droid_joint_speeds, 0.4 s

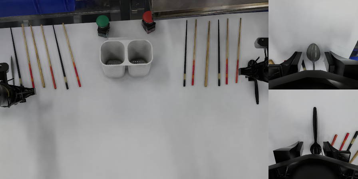R joints -15 132 -97 6 49 -18, 482 -409 31, 24 1 -97, 0 100 1, 50. L joints 3 116 -67 3 30 -7, 415 337 15, 29 5 -96, -16 99 0, 42. Camera 108 -30 1019, 31 0 -95, 1 -100 0

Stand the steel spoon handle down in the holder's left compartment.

[0.04, 0.33, -0.66, -0.05, 0.41, 0.09, 0.41, 0.00, 0.00, 0.00, 0.00, 0.00, 0.00, 0.51]
